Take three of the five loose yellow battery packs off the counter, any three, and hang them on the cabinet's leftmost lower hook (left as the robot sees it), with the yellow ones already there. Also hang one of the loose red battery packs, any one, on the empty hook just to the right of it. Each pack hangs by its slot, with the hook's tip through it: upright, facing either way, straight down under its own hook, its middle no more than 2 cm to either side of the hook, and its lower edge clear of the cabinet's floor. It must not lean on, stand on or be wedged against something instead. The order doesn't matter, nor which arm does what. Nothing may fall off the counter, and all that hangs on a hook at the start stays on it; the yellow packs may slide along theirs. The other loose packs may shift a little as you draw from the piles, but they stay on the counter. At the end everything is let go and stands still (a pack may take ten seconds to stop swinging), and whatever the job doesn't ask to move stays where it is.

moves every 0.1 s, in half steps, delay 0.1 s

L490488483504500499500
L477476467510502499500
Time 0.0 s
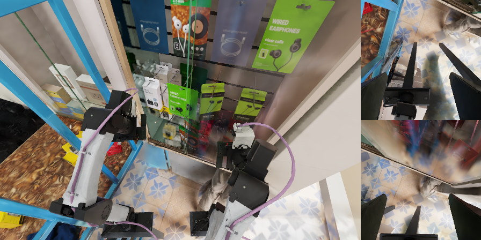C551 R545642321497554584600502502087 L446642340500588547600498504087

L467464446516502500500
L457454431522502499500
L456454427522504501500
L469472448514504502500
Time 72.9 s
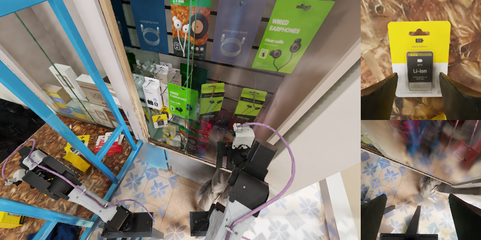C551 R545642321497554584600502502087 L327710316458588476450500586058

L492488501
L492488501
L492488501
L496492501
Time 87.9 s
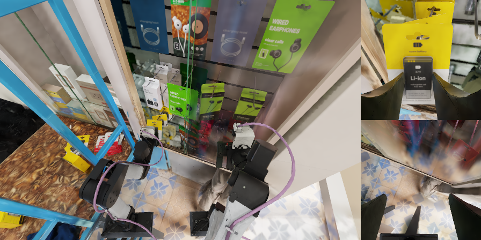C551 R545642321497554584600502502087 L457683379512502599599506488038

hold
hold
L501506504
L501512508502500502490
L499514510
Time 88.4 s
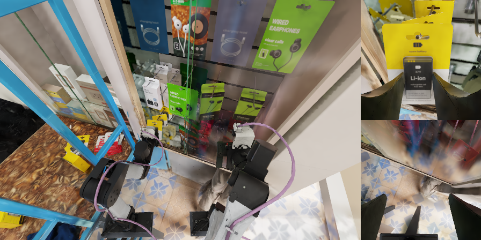C551 R545642321497554584600502502087 L458684379512501599599507488038

L500514512500502502490
L498510512
L500506512502504502490
L501504508
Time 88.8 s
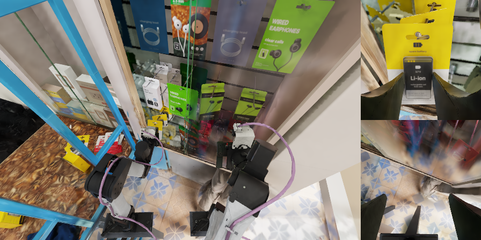C551 R545642321497554584600502502087 L457686381512501599599508488038

L503502504
hold
hold
hold
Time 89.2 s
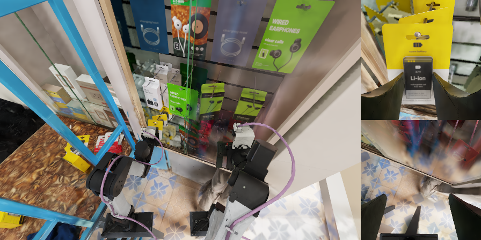C551 R545642321497554584600502502087 L457686381514501599599508486038

hold
L501502504
L501504506
L501510510
L503512510502500500490
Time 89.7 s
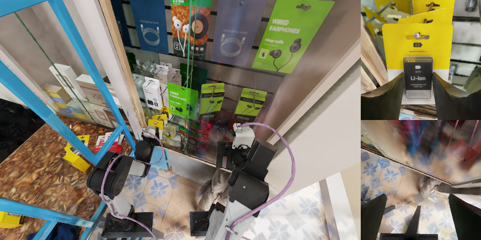C551 R545642321497554584600502502087 L458687382514500599599508486038

L503510508
L505512507500502498490
L507508509
L507508509
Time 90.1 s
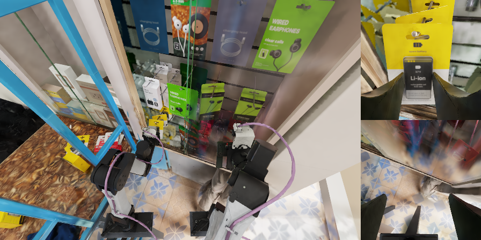C551 R545642321497554584600502502087 L458688384514499599599508486038

L505506509497502496490
L508504511497502494490
L508504513497502492490
L508510515495502493490
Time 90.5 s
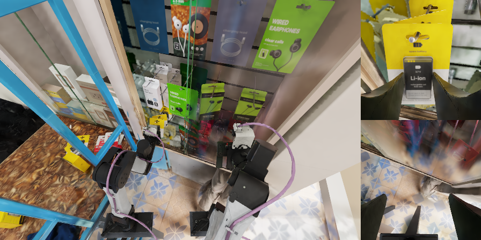C551 R545642321497554584600502502087 L459688386515498599599508485038

L505510509495502493490
L505508509495502493490
L508508511495502491490
L508508513494504489490
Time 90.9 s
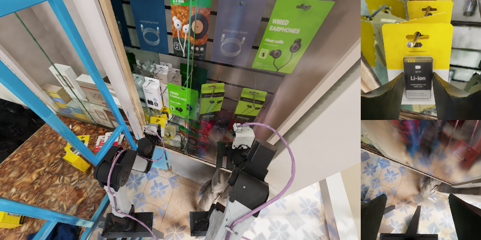C551 R545642321497554584600502502087 L460688388516498599599506484038

L508508515494504489490
L507508509495502491490
L506508503495502493490
L504508499495502495490
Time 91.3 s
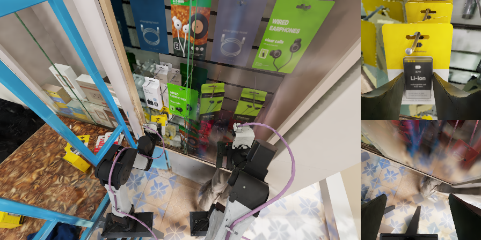C551 R545642321497554584600502502087 L461688390517498599599503483038

L504508499496500497490
L502508500
L502508498
L502506498
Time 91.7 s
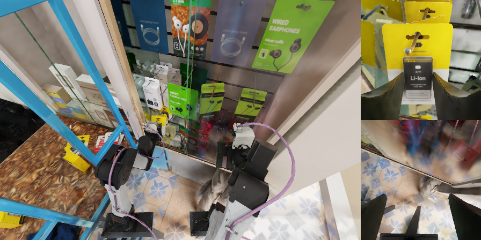C551 R545642321497554584600502502087 L461688390517499598598502483038

L502504498
L500504498
hold
hold
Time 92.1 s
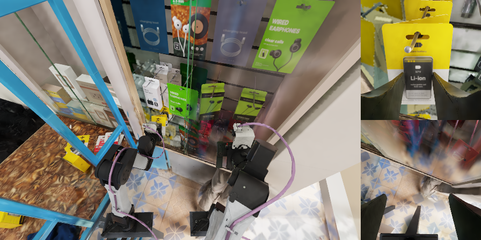C551 R545642321497554584600502502087 L461689390517500598598501483038

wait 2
L500502500500500500516
L500502500500500500516
L500502500500500500514
hold
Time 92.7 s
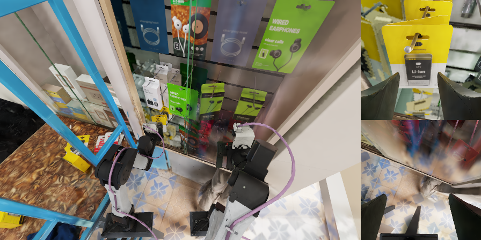C551 R545642321497554584600502502087 L461689390517500598598501483053

hold
hold
hold
hold
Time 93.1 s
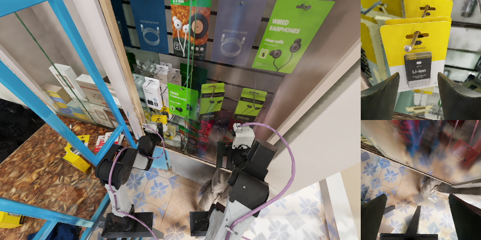C551 R545642321497554584600502502087 L461689390517500598598501483053

hold
hold
hold
L497496474
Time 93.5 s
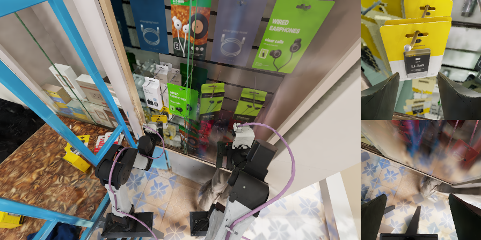C551 R545642321497554584600502502087 L461689390517500598598501483053

L492494451
L484488425498500500500
L481468418500500498500
L481458416
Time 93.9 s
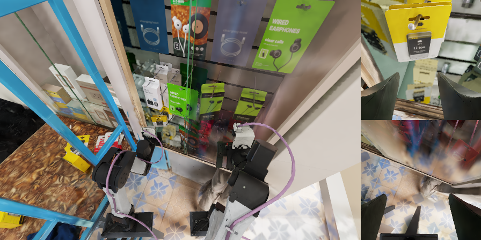C551 R545642321497554584600502502087 L459690383517502599599501483053

L486472437
L480476440494498499500
L472476437488498498500
L464454428491498495500
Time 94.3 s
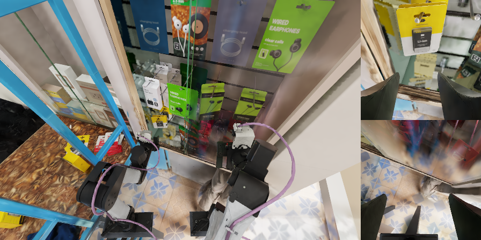C551 R545642321497554584600502502087 L456686372517505598599500483053

L471454449499498494500
L469460450497498494500
L464476442489498495500
L457462433489496493500
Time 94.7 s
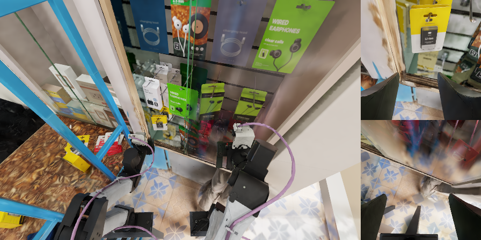C551 R545642321497554584600502502087 L451680363514511598599498486053

L471460451497498492500
L476458455499498492500
L471458449495498493500
L464446440495496493500
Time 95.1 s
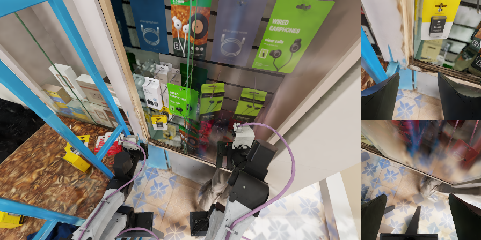C551 R545642321497554584600502502087 L444677352510519598599494491053

L477434461505498493500
L480434458507496493500
L475452447499494494500
L467448436497490494500
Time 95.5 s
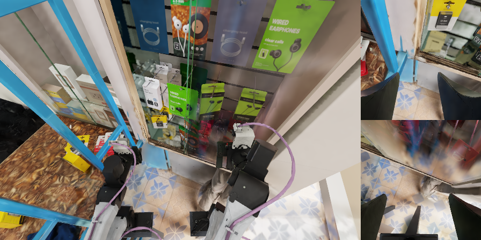C551 R545642321497554584600502502087 L438671343506523597600491496053

L478444454503494496500
L478446452505492495500
L474456441499488494500
L467452430497484494500
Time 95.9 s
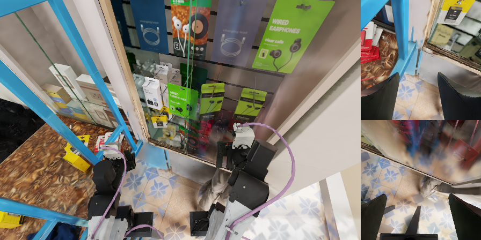C551 R545642321497554584600502502087 L433667334499528596599489504053

L479450450503490496500
L477454451502486498500
L474464441496482497500
L470462441498478498500
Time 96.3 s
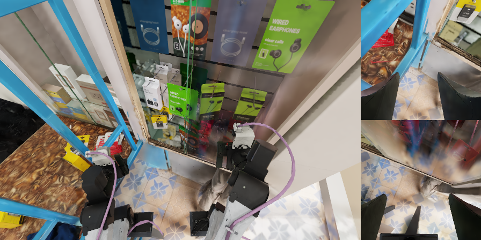C551 R545642321497554584600502502087 L426663324488534593597486517053

L467456446498474500500
L462460444492472501500
L451462446488466500500
L447466452484466500500
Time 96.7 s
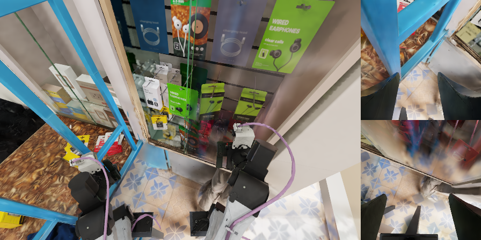C551 R545642321497554584600502502087 L418658313469539587591484539053

L448472458482470498500
L446472461480470499500
L438474472479476497500
L431478479477480495500
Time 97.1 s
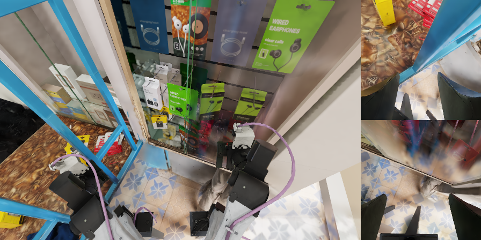C551 R545642321497554584600502502087 L408654305451550572577487562053

L435484484479484493500
L437488498483492492500
L432488505485494494500
L422490508485494492500
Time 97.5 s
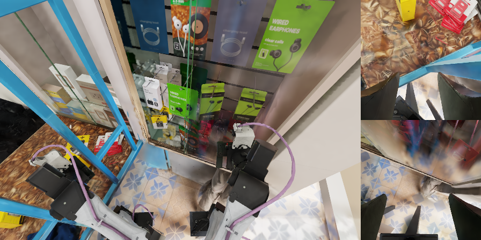C551 R545642321497554584600502502087 L396652304449561560569488571053

L440490506487494496500
L441490514490496497500
L438488520492498499500
L427488532492500497500
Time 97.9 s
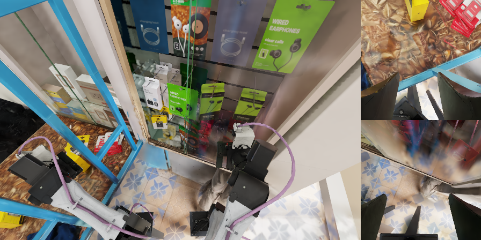C551 R545642321497554584600502502087 L384652307451569553566489575053

L447494523494500497500
L449496529494500497500
L448494537496502499500
L440492548496502499500
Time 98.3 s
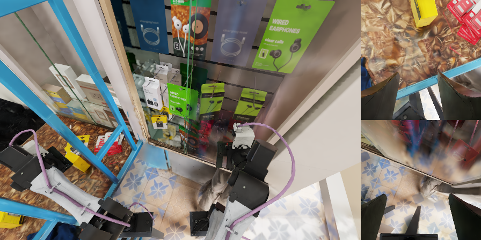C551 R545642321497554584600502502087 L373655312455575549564489576053

L456498536
L457500540497500496500
L453498544498500498500
L445504556497502496500
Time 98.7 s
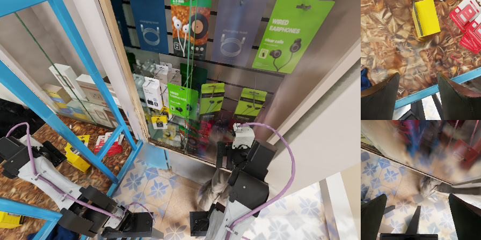C551 R545642321497554584600502502087 L364657319458578546564489576053

L461506541
L461508543498500498500
L458506550498500500500
L449512561498500498500
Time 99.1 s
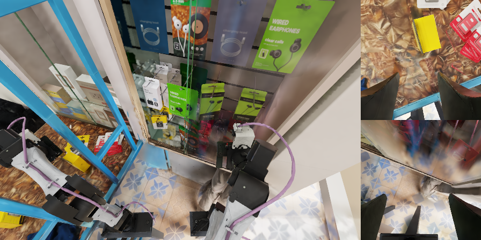C551 R545642321497554584600502502087 L356660326461581544564489576053

L464512545
L464516545498500498500
L460514552
L455520560500500500500
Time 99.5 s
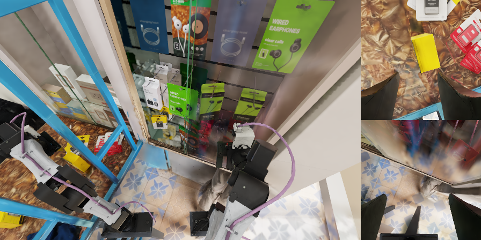C551 R545642321497554584600502502087 L348665334463583542564489576053

L470520546
L469524544498500498500
L466524551
L461532559498500500500
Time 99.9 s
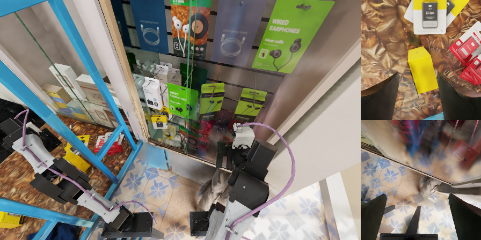C551 R545642321497554584600502502087 L341670342465584542564489576053

L474528546
L477534543498500498500
L475536544
L471546552500500500500
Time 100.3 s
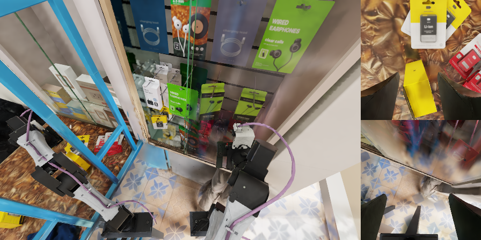C551 R545642321497554584600502502087 L335678351466585540563490577053

L479538543
L483544541498500498500
L481544543
L480550547498500500500
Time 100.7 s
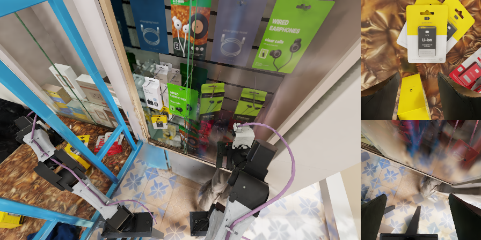C551 R545642321497554584600502502087 L332687356467586539563490577053

L489546538
L494544531
L495534525
L495526525
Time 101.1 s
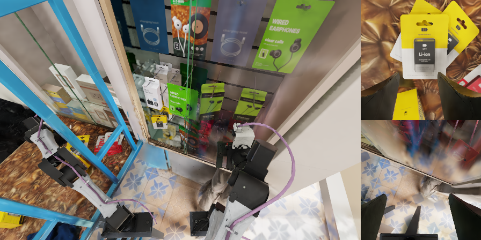C551 R545642321497554584600502502087 L329696362468587538563490577053

L499526520
L502528518498500498500
L504528516
L502522516
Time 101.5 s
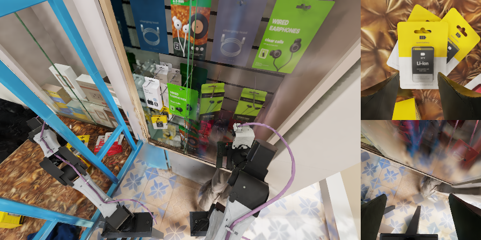C551 R545642321497554584600502502087 L328700364467587538563490577053

L502514516
L498508516
L500510516498500502500
L502512514
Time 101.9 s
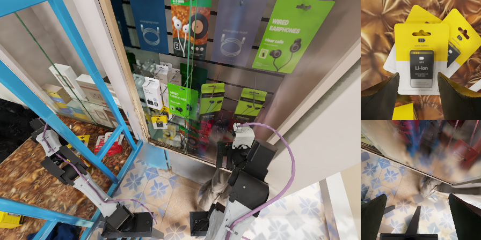C551 R545642321497554584600502502087 L328703365467587537563491577053

L504508512
L503500508
L501496506
L501496508
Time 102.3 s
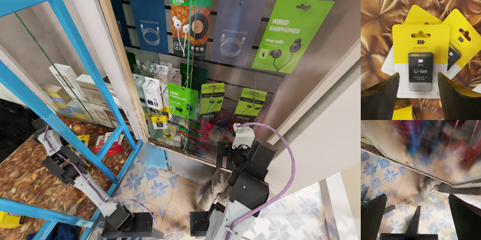C551 R545642321497554584600502502087 L328705366467587536562491578053

L501496508
L503498506
L504502503
L504502501
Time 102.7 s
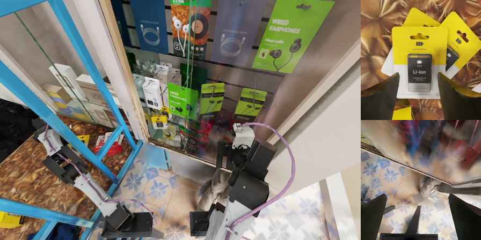C551 R545642321497554584600502502087 L328704367467587537563492577053

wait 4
L500512498501500496500
L500520498501500494500
L500526498501500492500
L498520498501500494500
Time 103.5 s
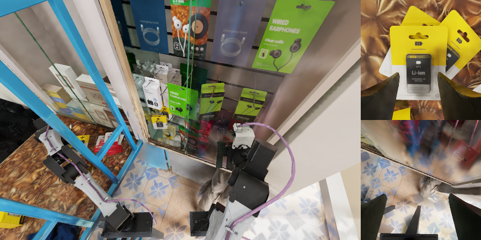C551 R545642321497554584600502502087 L328706367468588536563492578053

L500514500
L500510500
L500512500
L500520500
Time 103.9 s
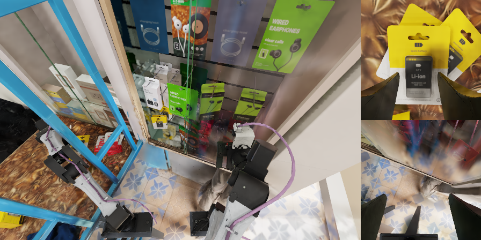C551 R545642321497554584600502502087 L328708367468588535562491578053

L505524495
L505522493501502494500
L505518493501502494500
L505514495
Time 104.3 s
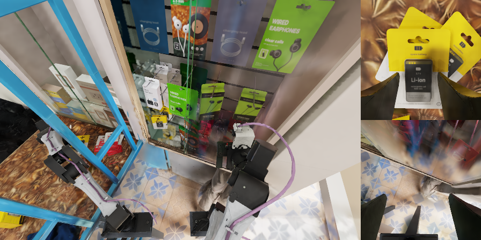C551 R545642321497554584600502502087 L328709368468588536562491578053

L505516495
L505516493
L505512495
L501506496
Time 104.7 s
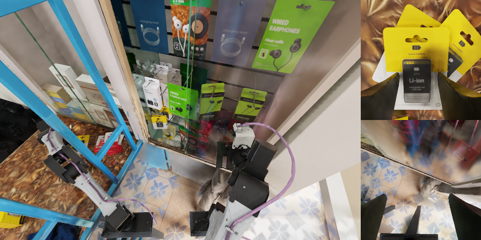C551 R545642321497554584600502502087 L329711368470588537563490577053

L501504496
L501504496
L501502496
L501502496
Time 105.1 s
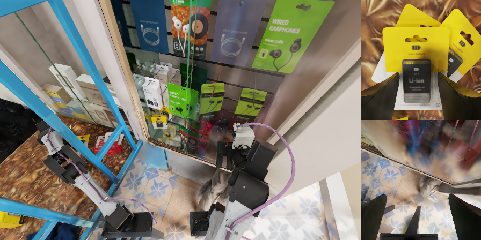C551 R545642321497554584600502502087 L329711368470588537563489577053

L501502496
L501502496498500500460
L501502496498500500460
L503502496498500498463
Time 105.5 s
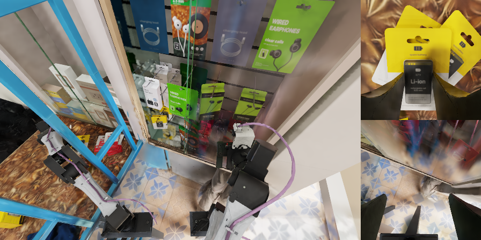C551 R545642321497554584600502502087 L328711368470588538563489577038

L503502496498500498463
L503502496498500498463
L503502496
L503502496
L501502496
L502502498
hold
L500494498503498504490
L497488496505498507490
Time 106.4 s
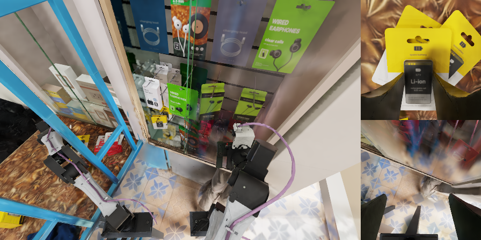C551 R545642321497554584600502502087 L329711368470588538563489577038

L499478490508498511490
L494466489512496517490
L482428482517494524490
L467390478522492531490
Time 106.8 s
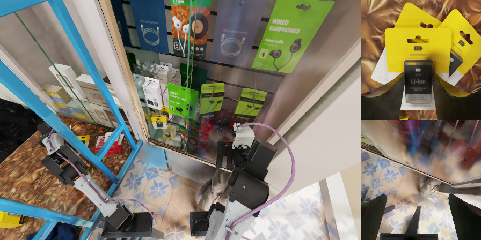C551 R545642321497554584600502502087 L330711367466585541563488576038

L454344474527488535490
L456352486522490531490
L454334488523490535490
L465332482521488534490
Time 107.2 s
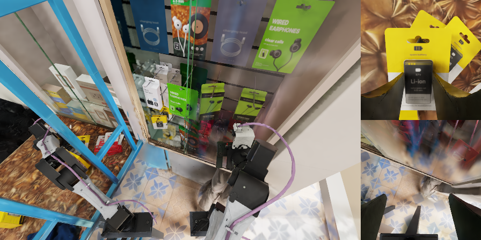C551 R545642321497554584600502502087 L327698362457578545562488578038

L470320472521486534490
L475348475518488528490
L489348463516488526490
L504348451513488524490
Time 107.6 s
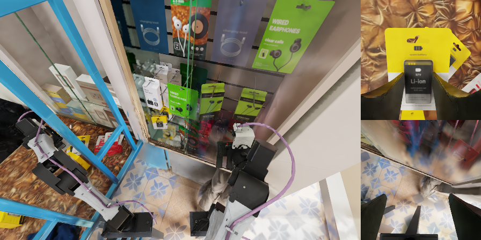C551 R545642321497554584600502502087 L325681359448571548560490580038

L525344432509486521490
L517370447509488521490
L527378442509488519490
L536410439504490514490
